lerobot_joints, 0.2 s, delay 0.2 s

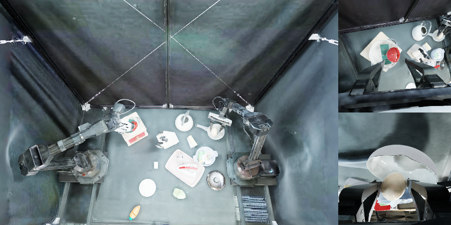R joints -75 20 22 25 83 29, 233 -308 51, -60 25 -76, -40 -91 2, 41. L joints 34 -28 35 11 52 -50, 195 222 225, 40 -35 -85, -26 -93 26, 60. Camera -228 -13 1246, 45 0 -89, 1 -100 0
{"right_j1.pos": -75.0, "right_j2.pos": 20.3, "right_j3.pos": 21.6, "right_j4.pos": 24.8, "right_j5.pos": 82.5, "right_j6.pos": 29.3, "right_grip.pos": 67, "left_j1.pos": 33.6, "left_j2.pos": -28.0, "left_j3.pos": 35.0, "left_j4.pos": 10.7, "left_j5.pos": 52.1, "left_j6.pos": -50.0, "left_grip.pos": 99}

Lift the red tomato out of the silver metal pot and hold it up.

{"right_j1.pos": -74.6, "right_j2.pos": 21.9, "right_j3.pos": 21.6, "right_j4.pos": 25.1, "right_j5.pos": 81.4, "right_j6.pos": 28.6, "right_grip.pos": 35, "left_j1.pos": 35.2, "left_j2.pos": -24.5, "left_j3.pos": 37.9, "left_j4.pos": 10.1, "left_j5.pos": 45.8, "left_j6.pos": -49.0, "left_grip.pos": 100}
